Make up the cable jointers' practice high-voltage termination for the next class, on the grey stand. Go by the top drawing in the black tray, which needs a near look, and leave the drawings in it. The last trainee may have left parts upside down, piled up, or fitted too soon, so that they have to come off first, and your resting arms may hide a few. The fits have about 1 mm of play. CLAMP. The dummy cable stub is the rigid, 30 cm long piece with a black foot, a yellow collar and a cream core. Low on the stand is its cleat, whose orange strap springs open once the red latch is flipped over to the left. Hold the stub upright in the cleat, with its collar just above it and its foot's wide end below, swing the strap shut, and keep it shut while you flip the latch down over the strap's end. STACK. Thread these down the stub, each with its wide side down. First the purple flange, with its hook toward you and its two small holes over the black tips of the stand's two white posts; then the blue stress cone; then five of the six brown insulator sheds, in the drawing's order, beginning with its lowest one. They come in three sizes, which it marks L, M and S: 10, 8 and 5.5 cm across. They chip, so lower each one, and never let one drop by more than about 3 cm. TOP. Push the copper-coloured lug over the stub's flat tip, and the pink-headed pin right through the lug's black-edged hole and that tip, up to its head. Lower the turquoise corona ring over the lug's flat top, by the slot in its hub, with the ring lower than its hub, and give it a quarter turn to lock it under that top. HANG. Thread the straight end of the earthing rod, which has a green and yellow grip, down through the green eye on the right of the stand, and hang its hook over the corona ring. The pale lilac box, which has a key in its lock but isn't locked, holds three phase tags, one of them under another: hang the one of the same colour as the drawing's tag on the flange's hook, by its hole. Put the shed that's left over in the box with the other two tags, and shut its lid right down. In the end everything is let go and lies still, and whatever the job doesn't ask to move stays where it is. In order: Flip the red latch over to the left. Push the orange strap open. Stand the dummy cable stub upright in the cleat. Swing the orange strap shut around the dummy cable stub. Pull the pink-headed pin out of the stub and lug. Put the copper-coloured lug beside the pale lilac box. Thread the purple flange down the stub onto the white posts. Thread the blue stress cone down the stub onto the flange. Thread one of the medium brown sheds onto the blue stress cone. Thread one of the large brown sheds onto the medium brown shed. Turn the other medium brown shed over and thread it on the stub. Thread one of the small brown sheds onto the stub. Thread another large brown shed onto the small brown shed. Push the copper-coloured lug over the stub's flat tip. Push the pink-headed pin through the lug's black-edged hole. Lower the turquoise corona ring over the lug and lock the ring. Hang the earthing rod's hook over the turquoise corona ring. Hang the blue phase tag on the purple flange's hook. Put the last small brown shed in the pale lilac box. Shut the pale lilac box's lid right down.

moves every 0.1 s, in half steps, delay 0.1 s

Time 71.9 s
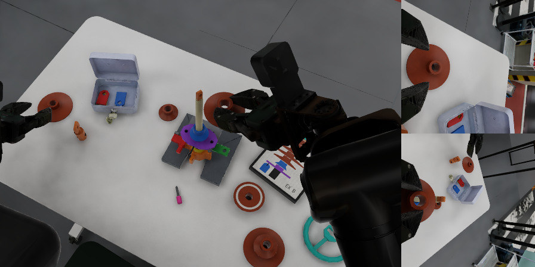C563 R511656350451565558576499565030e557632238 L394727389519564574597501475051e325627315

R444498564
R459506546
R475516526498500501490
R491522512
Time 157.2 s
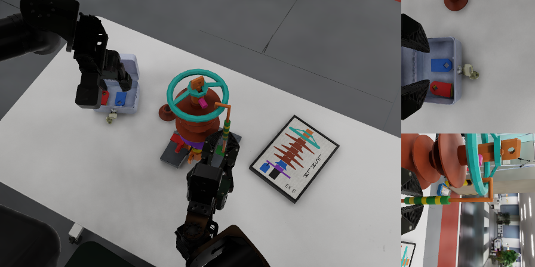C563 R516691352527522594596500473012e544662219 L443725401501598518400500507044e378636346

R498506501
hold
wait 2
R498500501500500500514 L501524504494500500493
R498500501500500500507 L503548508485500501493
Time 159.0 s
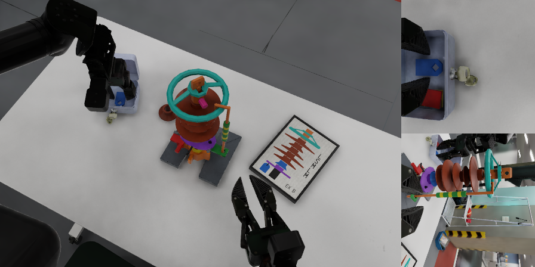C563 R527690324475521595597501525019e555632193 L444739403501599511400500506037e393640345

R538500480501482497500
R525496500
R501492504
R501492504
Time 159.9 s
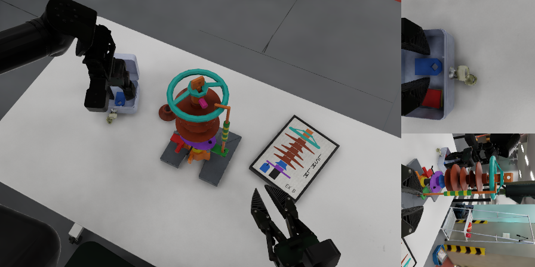C563 R533691320465521591593500536019e555629192 L444739403501599511400500506037e393640345

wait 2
L500504500
L500506500
L500508500
L502508499
L502508499
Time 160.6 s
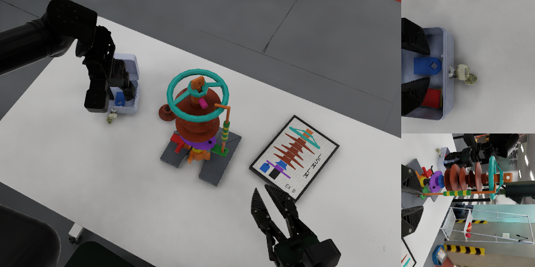C563 R533690320465521591593500536019e555629192 L444740403500599511400500506037e394640345

L502508499
L500500500
L500500500
hold
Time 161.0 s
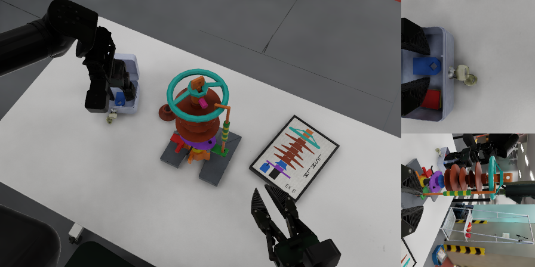C563 R533690320465521591593500536019e555629192 L444741404501599511400500506037e394640345

L500498500
L500496500
hold
hold
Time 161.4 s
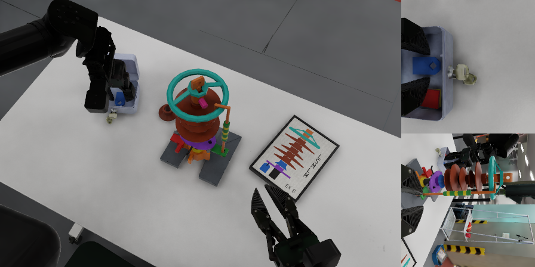C563 R533690320465521591593500536019e555629192 L444741403500599510400500506037e394640345

hold
L502496499
L504494499501498497500
L504496499
hold
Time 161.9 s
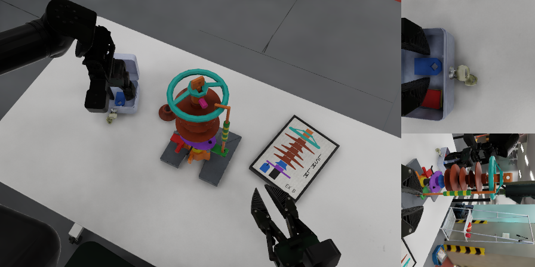C563 R533690320465521591593500536019e555629192 L444740404501599511400500506037e393640345

L501502497498500501479
L500500500498500501479
L502500499500500500484
L502498499500500500490
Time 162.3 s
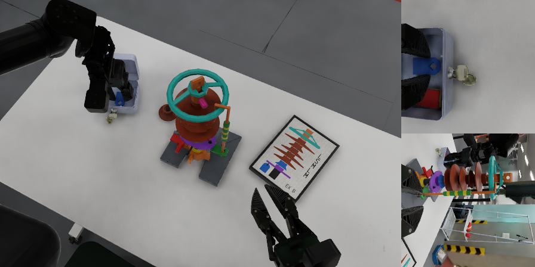C563 R533690320465521591593500536019e555629192 L444740403501599511400500505027e393640345

L499500498500500500490
L498500501500500500490
hold
hold
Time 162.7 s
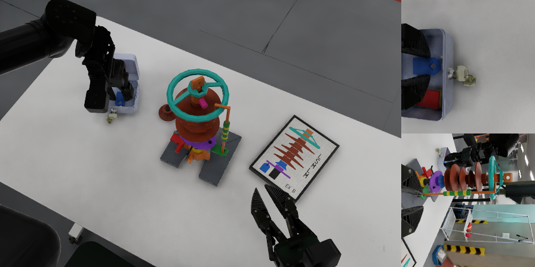C563 R533690320465521591593500536019e555629192 L444740403501599511400500505027e393640345

hold
hold
L503472501
L501444504
L503426509501498497490
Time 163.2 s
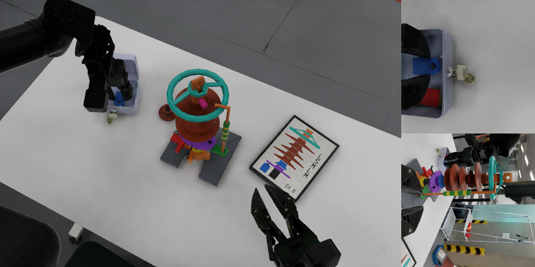C563 R533690320465521591593500536019e555629192 L444737403500599510400500506027e391639345

L505426507501496496490
L519444481495476485490
L530458458489458474490
L532480429484448467490
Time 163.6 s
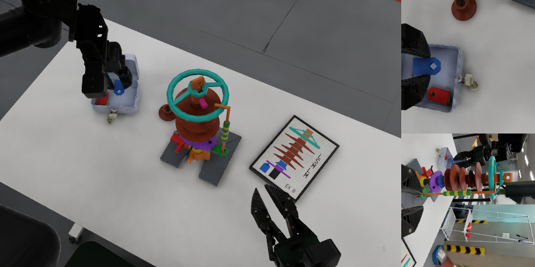C563 R533690320465521591593500536019e555629192 L447723401507599508401508492027e381636346

L538486421483442464490
L540490414483442464490
L542490415483440464490
L541490411480440462490
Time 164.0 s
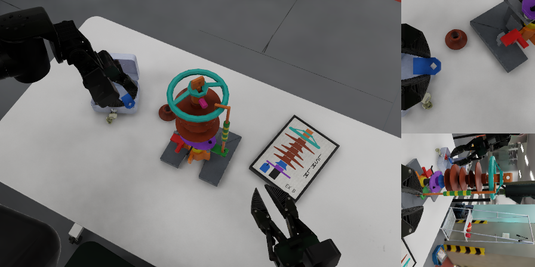C563 R533690320465521591593500536019e555629192 L456720387531595506420530448027e363642340

L539488412480442462490e451542458
L538488415483442464490e465552455
L542488413480440462490
L542488413480440462490
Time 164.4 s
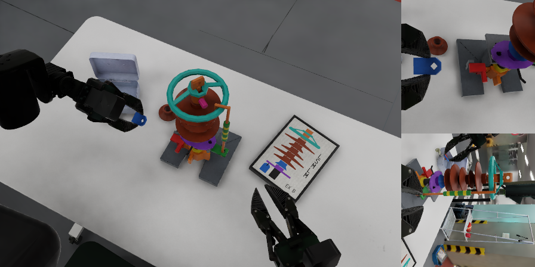C563 R533690320465521591593500536019e555629192 L464717372552584515464538415027e354651331

L544486415482440462490
L544486413480440462490
L542486413478440461490
L542486415479438459490
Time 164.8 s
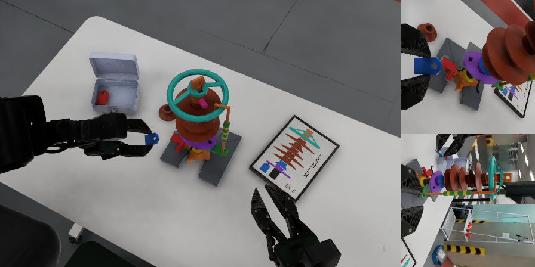C563 R533690320465521591593500536019e555629192 L473713357563570533516531406027e359672312

L540490414477438459490
L539494410476438462490
L540492414478438461490
L526502436484468478490e527500391
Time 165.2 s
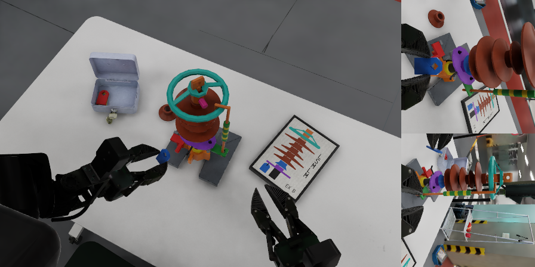C563 R533690320465521591593500536019e555629192 L481709343560556556564508423027e374689276

L509514465490494495490e500498475
L498502501
hold
hold
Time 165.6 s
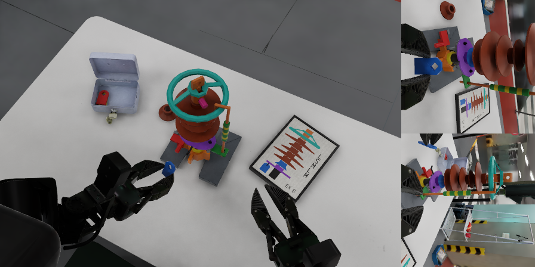C563 R533690320465521591593500536019e555629192 L484710337559556558570500429027e377690264

hold
L517502513
L536504525501502502490
L540504529
L534502524e523504547
L524506519e508502546
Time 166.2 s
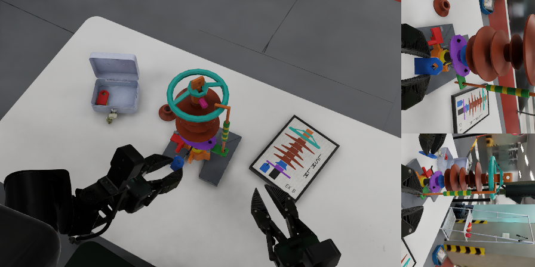C563 R533690320465521591593500536019e555629192 L489711341559556558570500429027e382691269

L512506523
L507504513
L501500504
hold
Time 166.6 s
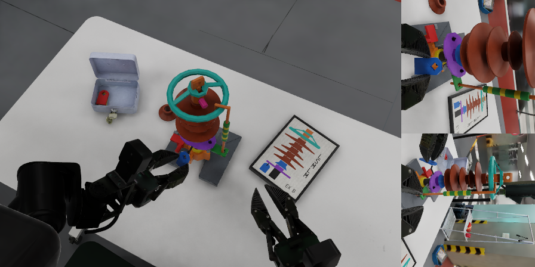C563 R533690320465521591593500536019e555629192 L492712344559556558570501428027e383691274

hold
L503502503
L505506507
L503508509
L503506509e493498530
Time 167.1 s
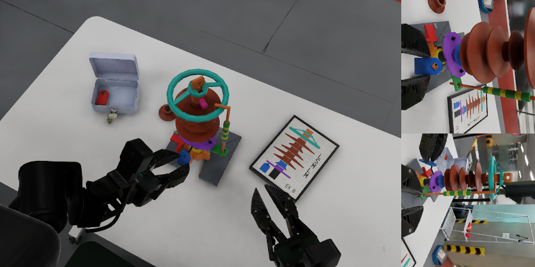C563 R533690320465521591593500536019e555629192 L492713345559556558570500428027e383691275

L503506509e490498537
L503508509
L505508507
L506508506
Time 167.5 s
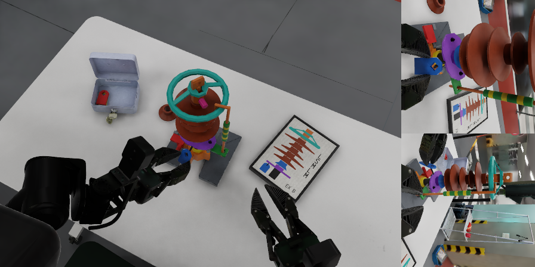C563 R533690320465521591593500536019e555629192 L493714347559556558570500429027e381690280

L505506509e494496532
L505504509e492496537
L504502511
L507502508
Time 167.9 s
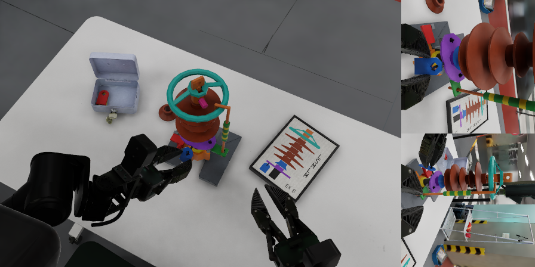C563 R533690320465521591593500536019e555629192 L494715348559556558570500429027e380690284

L504502505
Le501498515
Le500498513
hold
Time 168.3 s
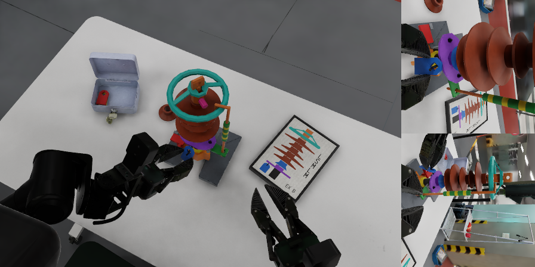C563 R533690320465521591593500536019e555629192 L494716349559556558570500428027e380690285

hold
hold
L501500497498500501518
L502500499498500501518
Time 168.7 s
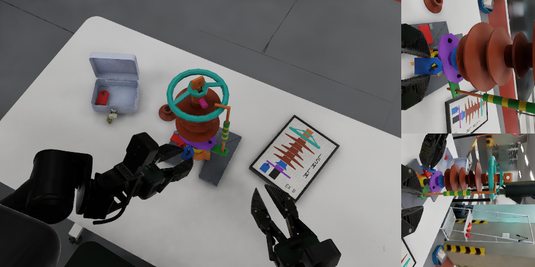C563 R533690320465521591593500536019e555629192 L494716349559557558570500428029e380690286

L501498502500500500514
L500500500500500500506
L500500500
hold
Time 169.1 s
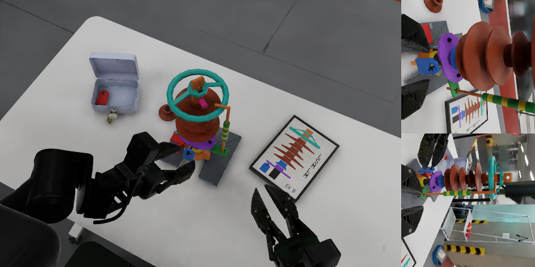C563 R533690320465521591593500536019e555629192 L494715349559556558570500428044e381690286

hold
hold
hold
hold
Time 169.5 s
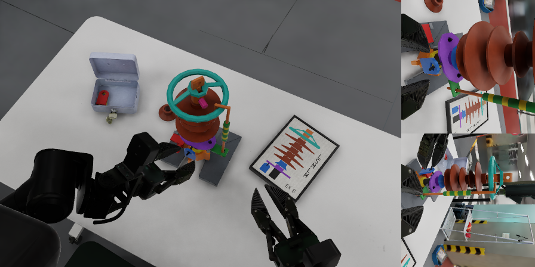C563 R533690320465521591593500536019e555629192 L494716349559557558570500428044e380690286

L478492480
L454484459
L444496492496516508500
L443508537493532515500
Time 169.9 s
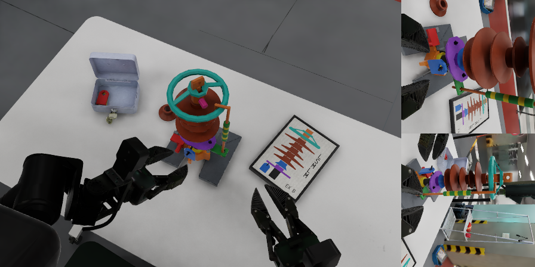C563 R533690320465521591593500536019e555629192 L489714344560558555567500426044e375688286

L449506603498534518500e455450637
L465510623498538518500
L464516633497538520505
L467518628497540520505
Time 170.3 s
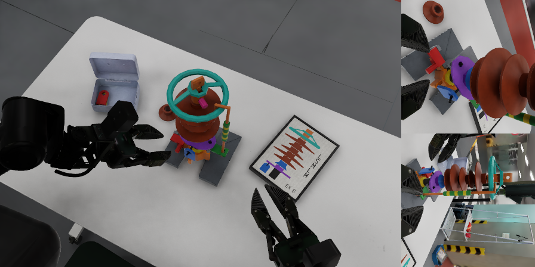C563 R533690320465521591593500536019e555629192 L481718360566568532543501410045e367677310

L468520626497540522505
L466524622495540523500
L471522612497536520500
L469522604498532520500
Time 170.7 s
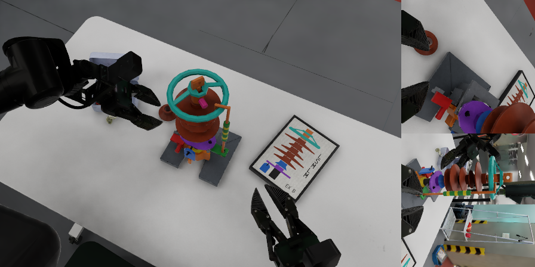C563 R533690320465521591593500536019e555629192 L476722383562578508512500401050e369659332

L482514557498518511500
L493504522
L501502497
L503502497
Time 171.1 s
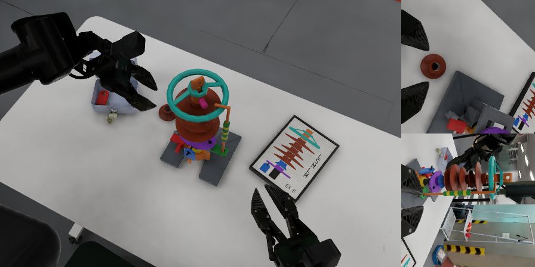C563 R533690320465521591593500536019e555629192 L472724394557582501502500400050e376652339

L501502497
L501502497
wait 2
L512526498
L525550498
L525560493499500503494
L521556495499500503494
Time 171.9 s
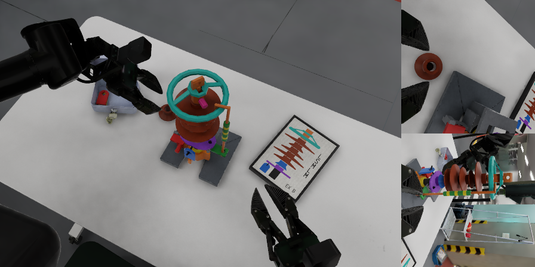C563 R533690320465521591593500536019e555629192 L476730393557582501501500400049e379654338

L520542497500500500495
L516538498
L508522499
L499510498
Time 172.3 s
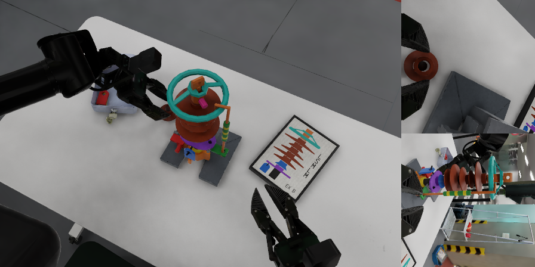C563 R533690320465521591593500536019e555629192 L480738393557582500501500400044e386656337

L498504501500500500472
L498504501500500500472
L497504499500498500480
L497502497500500500488
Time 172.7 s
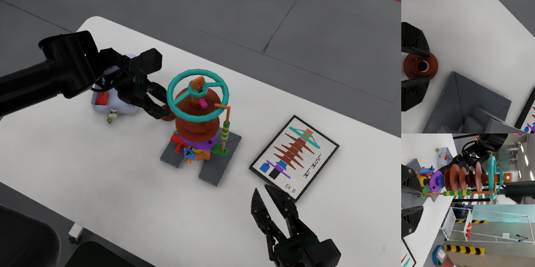C563 R533690320465521591593500536019e555629192 L480738393557582501501500400030e386657337

L497502497498500501488
L497502499501500502488
hold
hold
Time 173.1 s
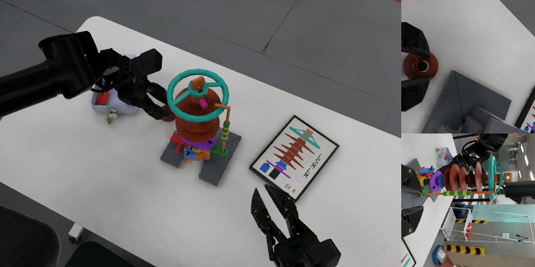C563 R533690320465521591593500536019e555629192 L480738393557582501501500400030e386657337

hold
hold
L498466501
L498430501
L490408508501482497490
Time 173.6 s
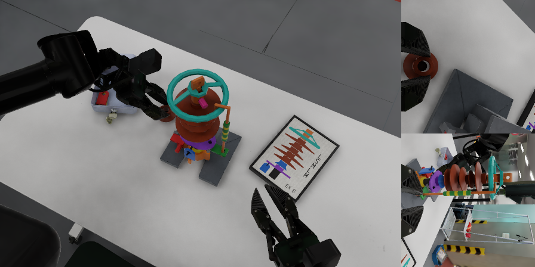C563 R533690320465521591593500536019e555629192 L479735392556583500502499400030e384656337

L474410509502466495490
L454444501501454496490
L445474500501446497490
L441490495499444498490
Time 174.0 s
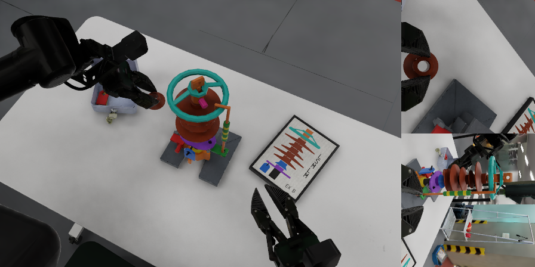C563 R533690320465521591593500536019e555629192 L470723394553583517530501405030e375657335

L444492496500442494490
L442496499500440494490
L440500498498440494490
L442498497498440494490
